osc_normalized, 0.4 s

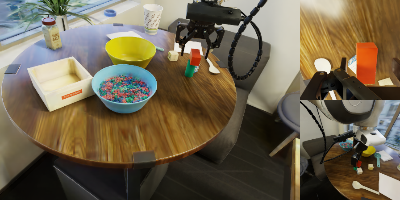R 585 -86 80, -2 -1 -100, 91 42 -2, 74. Camera 423 516 397, 34 -67 -66, -85 -52 10

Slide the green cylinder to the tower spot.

[-0.002, 0.003, -0.064, 0.000, -0.002, 0.003, -0.64]
